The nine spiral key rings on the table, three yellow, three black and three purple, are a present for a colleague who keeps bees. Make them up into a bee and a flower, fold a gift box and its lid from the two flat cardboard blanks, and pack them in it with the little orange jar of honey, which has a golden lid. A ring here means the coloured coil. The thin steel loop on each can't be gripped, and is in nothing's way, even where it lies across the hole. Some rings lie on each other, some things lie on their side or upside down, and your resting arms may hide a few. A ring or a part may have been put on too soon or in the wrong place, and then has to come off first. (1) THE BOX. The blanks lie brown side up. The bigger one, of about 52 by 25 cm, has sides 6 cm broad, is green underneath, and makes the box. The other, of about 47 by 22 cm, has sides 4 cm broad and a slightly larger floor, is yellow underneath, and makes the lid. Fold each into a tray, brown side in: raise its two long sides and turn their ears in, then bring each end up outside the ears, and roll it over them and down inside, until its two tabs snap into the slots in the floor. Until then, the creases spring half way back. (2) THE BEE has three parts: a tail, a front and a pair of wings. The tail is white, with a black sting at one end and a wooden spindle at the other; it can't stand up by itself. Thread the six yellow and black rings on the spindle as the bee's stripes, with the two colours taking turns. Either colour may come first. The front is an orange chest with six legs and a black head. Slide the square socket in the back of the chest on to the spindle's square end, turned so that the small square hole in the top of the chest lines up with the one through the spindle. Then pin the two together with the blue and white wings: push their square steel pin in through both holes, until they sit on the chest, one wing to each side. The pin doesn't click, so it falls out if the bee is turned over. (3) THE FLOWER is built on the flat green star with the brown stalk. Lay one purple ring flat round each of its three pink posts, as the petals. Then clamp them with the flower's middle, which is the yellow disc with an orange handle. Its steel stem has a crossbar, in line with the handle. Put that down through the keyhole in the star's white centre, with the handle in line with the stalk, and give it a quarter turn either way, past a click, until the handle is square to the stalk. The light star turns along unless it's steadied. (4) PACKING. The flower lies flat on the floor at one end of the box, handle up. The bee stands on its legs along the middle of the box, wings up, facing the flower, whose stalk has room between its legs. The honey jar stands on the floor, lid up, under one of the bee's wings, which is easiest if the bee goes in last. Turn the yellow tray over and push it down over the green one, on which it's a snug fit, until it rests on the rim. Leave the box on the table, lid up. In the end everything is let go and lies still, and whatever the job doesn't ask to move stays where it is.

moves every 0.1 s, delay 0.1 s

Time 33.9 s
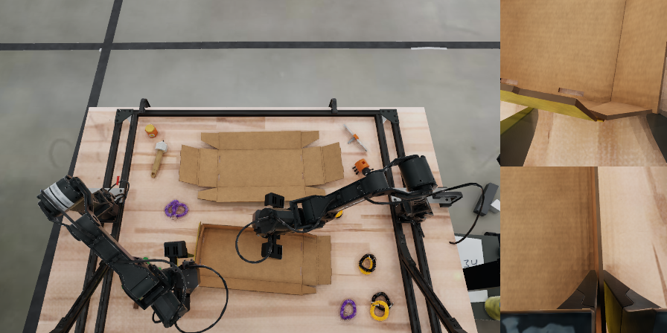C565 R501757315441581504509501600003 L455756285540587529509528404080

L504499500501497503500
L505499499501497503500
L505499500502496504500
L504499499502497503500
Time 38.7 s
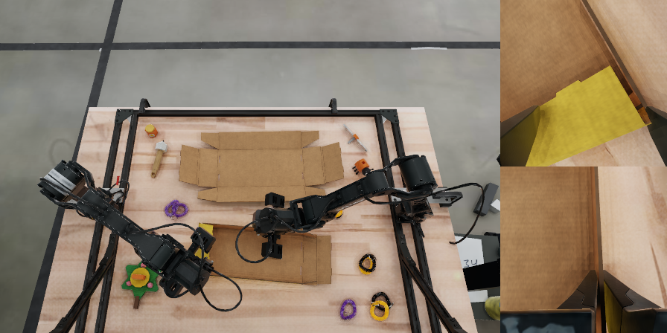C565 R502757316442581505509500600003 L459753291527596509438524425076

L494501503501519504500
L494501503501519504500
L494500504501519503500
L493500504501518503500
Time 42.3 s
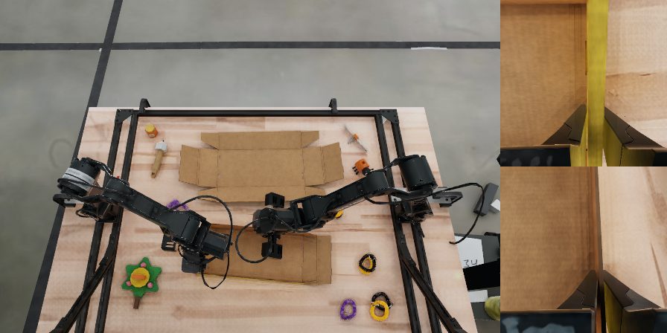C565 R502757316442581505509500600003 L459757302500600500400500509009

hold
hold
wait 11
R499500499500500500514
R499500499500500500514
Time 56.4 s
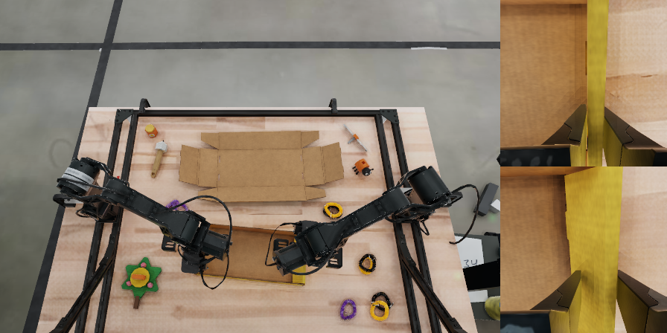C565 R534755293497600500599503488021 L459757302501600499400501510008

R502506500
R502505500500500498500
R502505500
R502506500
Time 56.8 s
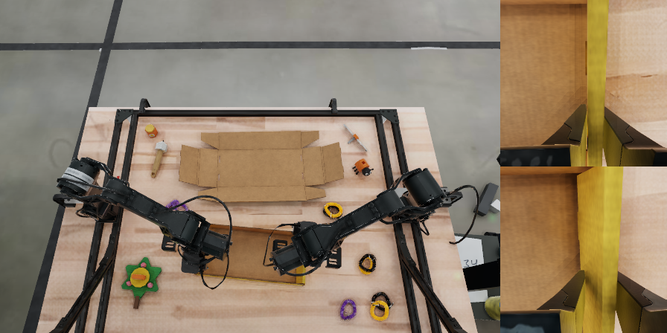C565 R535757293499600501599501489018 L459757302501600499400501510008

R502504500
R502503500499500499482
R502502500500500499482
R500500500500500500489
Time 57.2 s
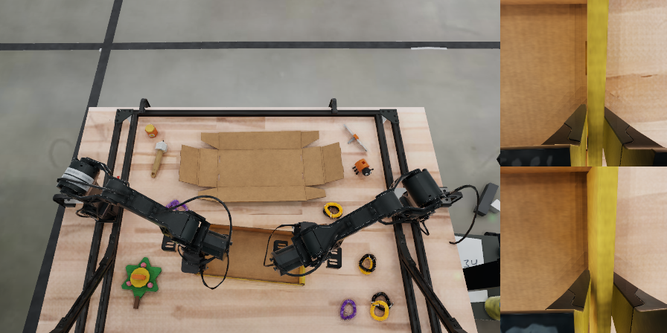C565 R536758293500600500599500489008 L459757302501600499400501510008

R500500500500500500492
R499501500500500500492
R499500501500500500492
R500500500
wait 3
R501497495 L500497495
R501494490 L501494490
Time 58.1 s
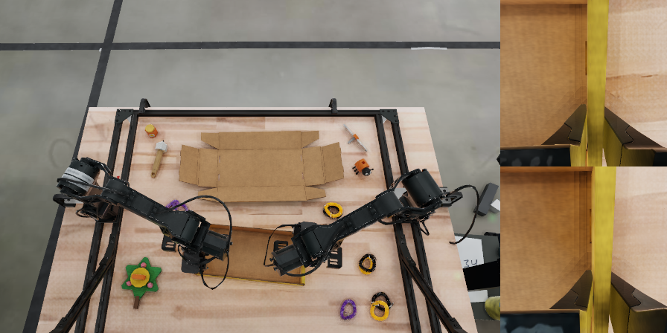C565 R536758293500600500599500489008 L459757301500600499400501510008

R501492487 L502492487
R501494487 L502494487
R502498489500499500492 L503497486500499500492
R502500489 L503499485
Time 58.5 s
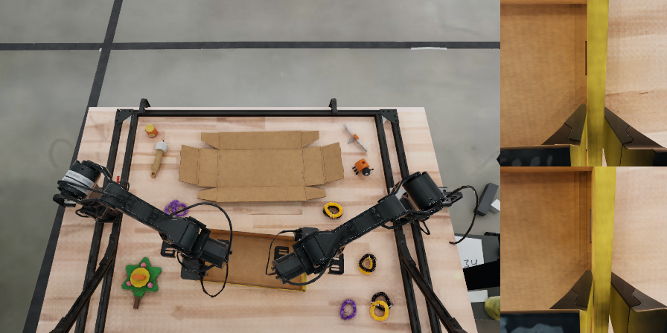C565 R536757288500600500599500490008 L459756296500600499400500509008

R502500490500498500492 L502499484500498500492
R502500489 L502498484
R502499489500498500492 L502498485500498499492
R502499489 L503498485
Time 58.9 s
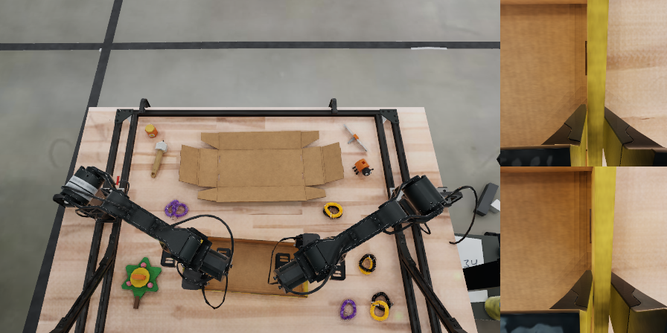C565 R536757284499600500600501492008 L460756290499600499400500507008

R501499492 L503498488499499499492
R501499492499498500492 L502498488499499500492
R502499491 L502498487500498500492
R502500489 L503498484
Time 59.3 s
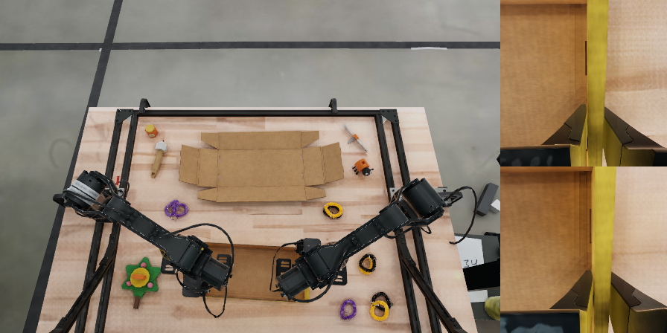C565 R537757280499600500600501494008 L460756285499600499400499505008

R502500489500498500492 L502499484500498499492
R502499489 L502498484
R502499490500498500492 L502498484500498500492
R502499490 L503499485
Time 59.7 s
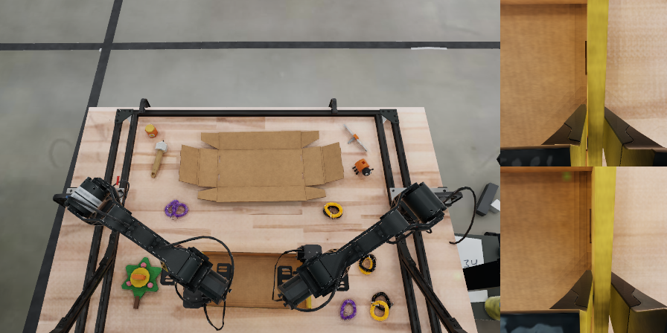C565 R538757276499600500600501497008 L461756279500600499400500502008

R501500492 L503498489
R501503491 L502501490
R502506489 L502505489
R502504492 L502503491
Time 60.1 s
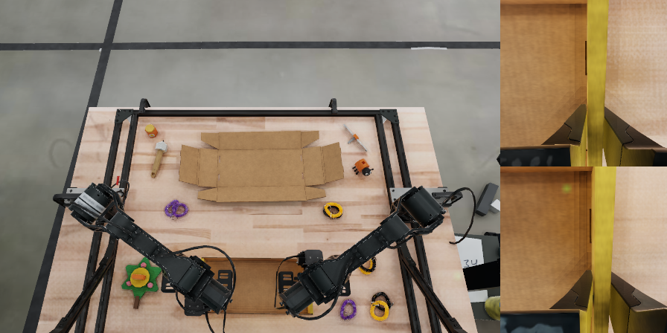C565 R538758272499600500600501498008 L461757275499600500400499502009

R501501497500499500514 L501500496499499499514
R501501500500499499514 L500500499499499499514
R501501500500500499512 L500500499500500499512
L501498499
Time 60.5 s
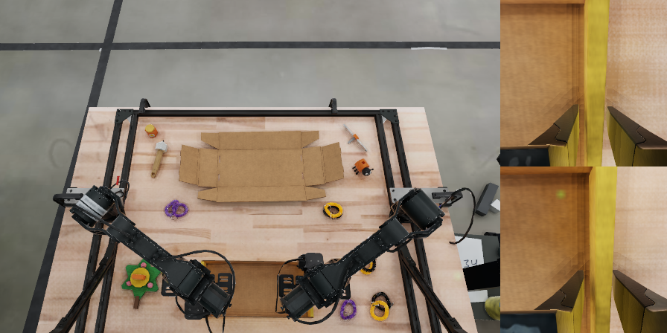C565 R539759272500600500600500497021 L461758274499600499400499501021

L502497500
hold
hold
R500494500500500500529 L500494500500500500528
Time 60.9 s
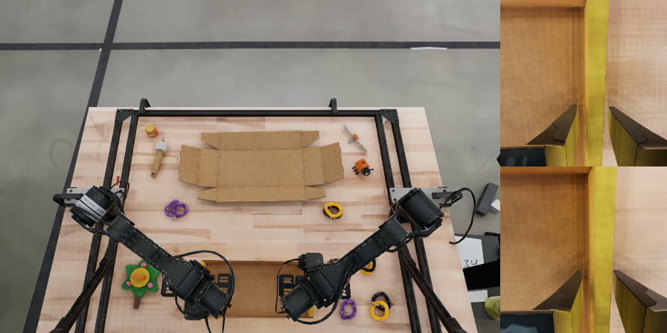C565 R539759272500600500600500497021 L461758274500600499400500501021

R500487500500500500528 L500488500500500501528
R500484499499500500518 L500484499500500500519
R500485500 L500485501
R501485500 L500485500
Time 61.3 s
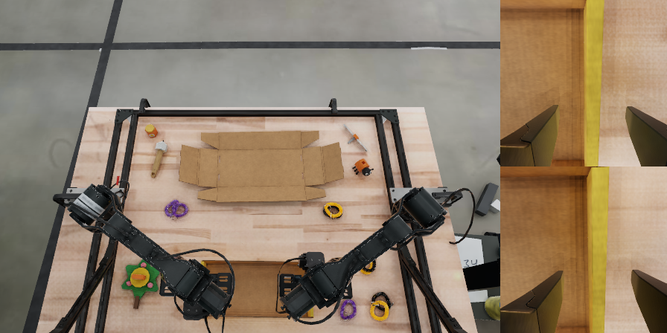C565 R539754272500600500600500497049 L461753274499600500400499501049

R500485501 L501484500
R500489501 L500488500
R500489500500500501531 L500488500500500500531
R500487500501500500531 L500487501500500500531
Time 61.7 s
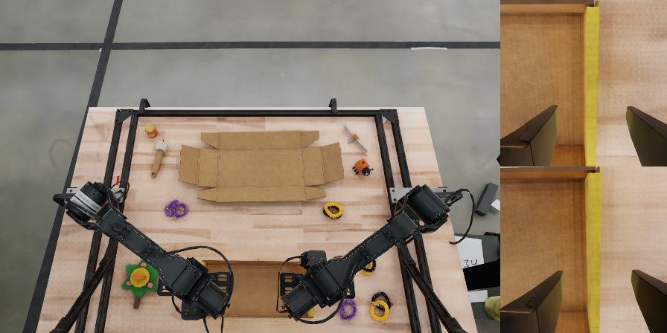C565 R539749272500600500600500497060 L461748274500600499400500501059

R500486501500500500520 L501486500499500499520
R500492501 L500493500
R500499500 L501497500
hold
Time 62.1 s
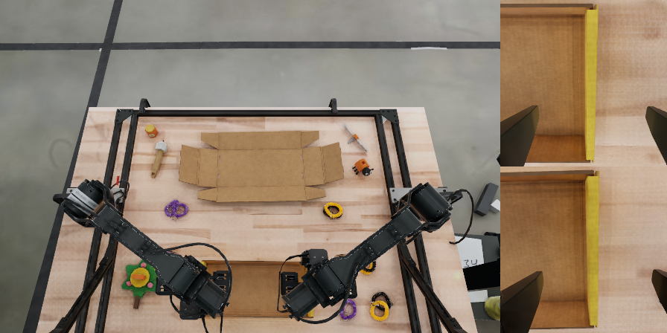C565 R539745272500600500600500497080 L461744274500600499400500501079

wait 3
L503499502500498500500
L510499510498494500500
L519499521497487499500
L528499533495480497500
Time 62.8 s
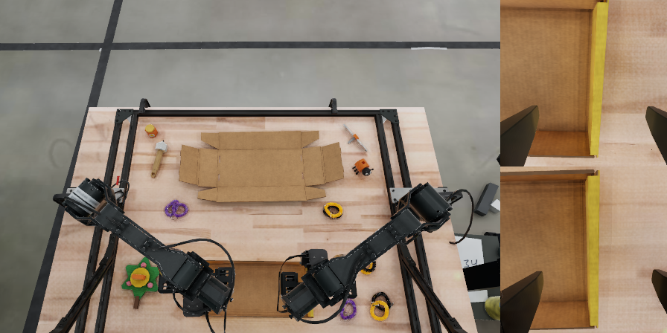C565 R539745272500600500600500497080 L465744278501600497400501493079

L534498544493475496500
L536497555492471495500
L537496566491467494500
L534495575491465494500
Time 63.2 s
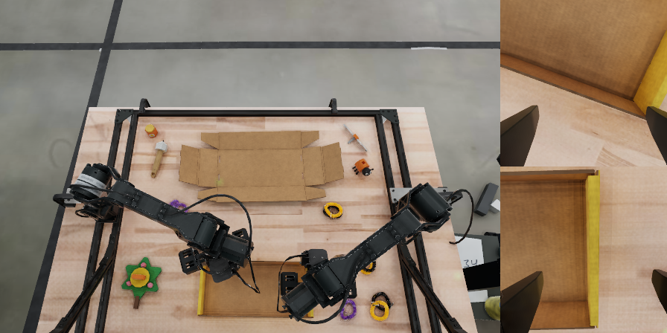C565 R539745272500600500600500497080 L479743298511599489411505455079

L530493582491463493500
L523493587491463492500
L515492590492464491500
L506492590492465491500
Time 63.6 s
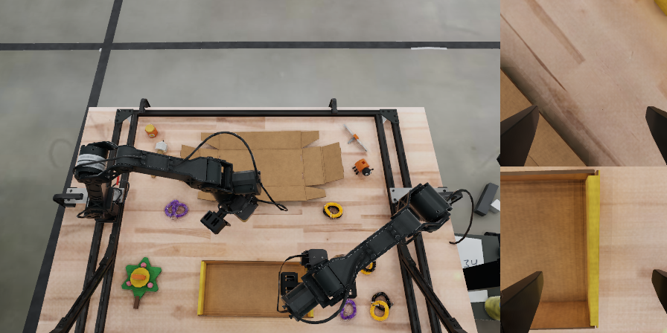C565 R539745272500600500600500497080 L489740333528595487446505416079

L499491587493466491500
L492492578494470492500
L488493568496475493500
L487494555497480493500
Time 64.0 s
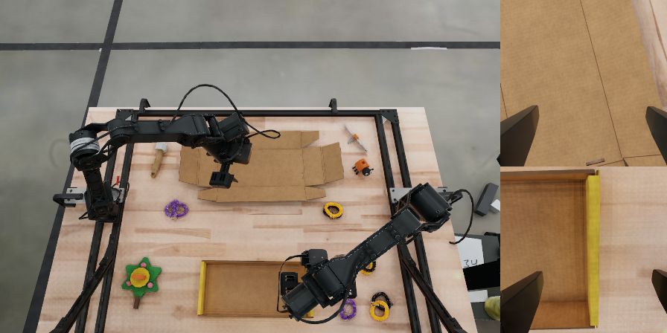C565 R539745272500600500600500497080 L487737364543590495485502401079

L489496540497485495500
L492497523498491497500
L497499508499496499500
hold
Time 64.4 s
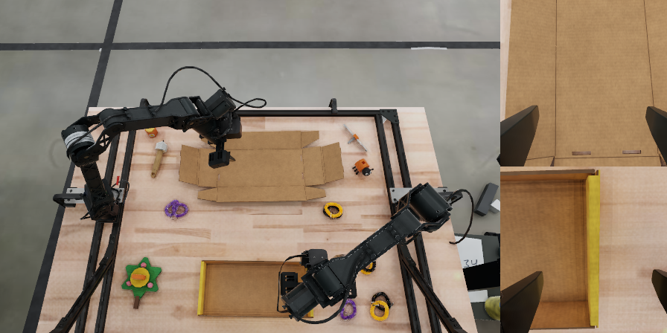C565 R539745272500600500600500497080 L484735375548588500500500400079

hold
hold
hold
R498499512504493500500
R495498523507486500500
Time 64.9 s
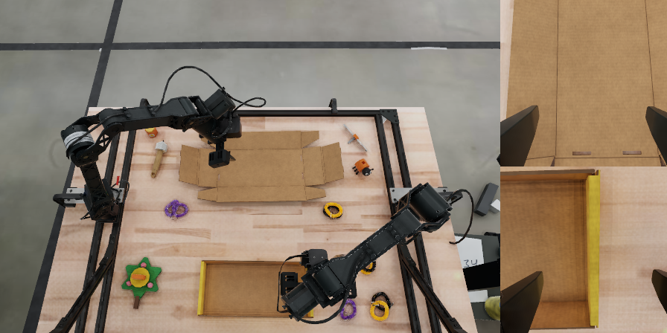C565 R538745272499600500600501499080 L484735375548588500501499400079

R494498530508482500500
R494497530508481499500
R494497530508482499500
R495497530508482500500
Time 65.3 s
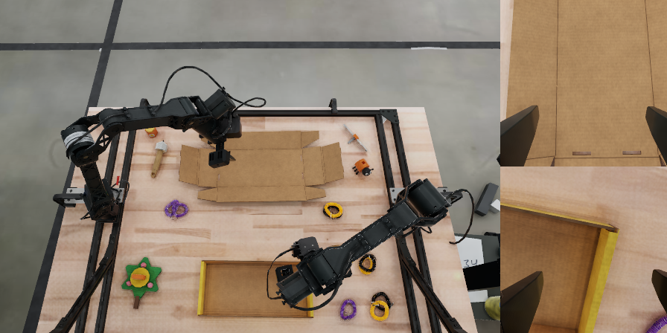C565 R536744284499599511597498526080 L484735375548588500500499400079

R495498530508482500500
R495498530508482499500
R495497530508482499500
R495497530508482499500
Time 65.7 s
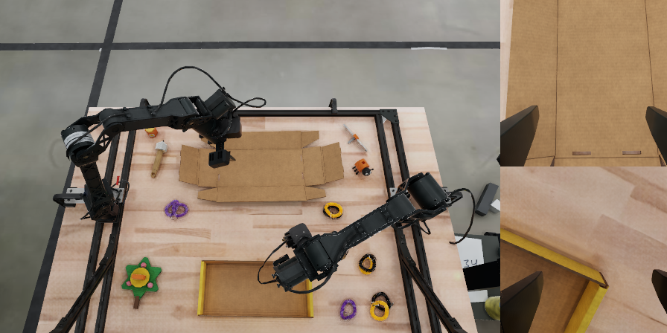C565 R534743296496598521587493548080 L484735375548588500500499400079

R494498530508482499500
R494498530508482499500
R495497530508482500500
R495497530508482500500
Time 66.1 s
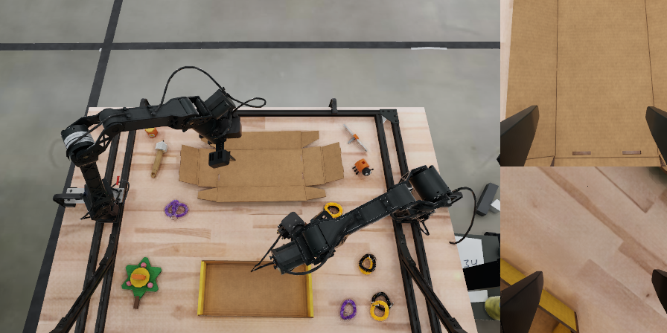C565 R531742308490595529573487567080 L484735375548588500500499400079

R495498530508482499500
R494497529508482499500
R494497529508483499500
R494497529508482499500
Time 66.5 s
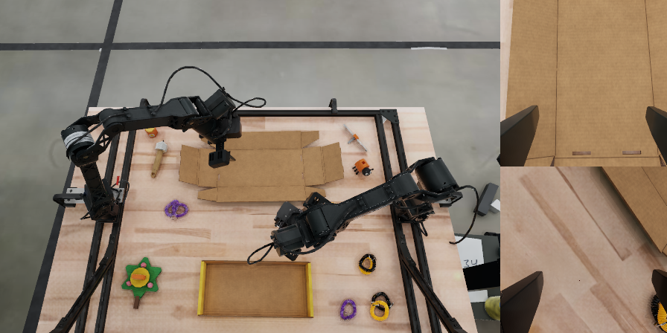C565 R529741319483592535554479582080 L484735375548588500500499400079

R494497530508482499500
R495497530508482499500
R495497529508482500500
R495497529508482499500
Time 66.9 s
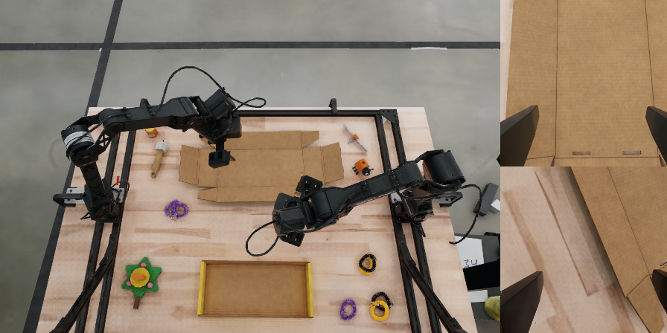C565 R526740331474589539532470590080 L484735375548588500500499400079

R497498518505489499500
R498499515504491499500
R497499516504490500500
R497498519505489500500
